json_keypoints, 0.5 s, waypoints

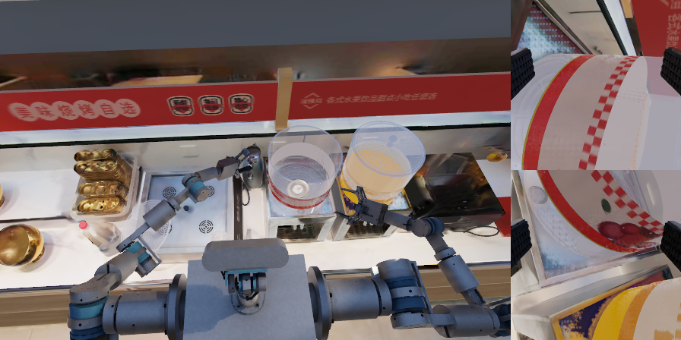R 455 -387 463, 64 50 -58, 76 -30 58, 93. L 681 -55 474, 55 -73 -41, 22 -35 91, 92. Camera -159 -5 1613, 56 -3 -82, -6 -100 0
{"right": {"points": [377.9, -446.7, 533.4, 411.7, -369.6, 430.8, 497.8, -403.8, 496.1]}, "left": {"points": [615.3, 32.5, 524.0, 693.4, -74.4, 525.1, 668.6, -35.1, 423.4]}}

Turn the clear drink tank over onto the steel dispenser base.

{"done": true}
